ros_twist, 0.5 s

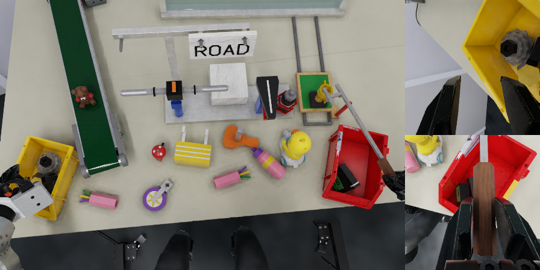R 240 -367 159, 56 24 -79, 31 -95 -7, 20. L 262 394 124, 80 7 -60, -57 -24 -78, 36. Camera 138 14 821, 28 0 -96, -2 -100 0

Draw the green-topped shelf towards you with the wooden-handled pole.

right_twist: {linear: {x: -0.017, y: 0.039, z: 0.015}, angular: {x: 0.14, y: -0.10, z: 0.56}}
right_gripper: {position: 0.008}
left_twist: {linear: {x: 0.000, y: 0.000, z: 0.000}, angular: {x: 0.00, y: 0.00, z: 0.00}}
left_gripper: {position: 0.037}
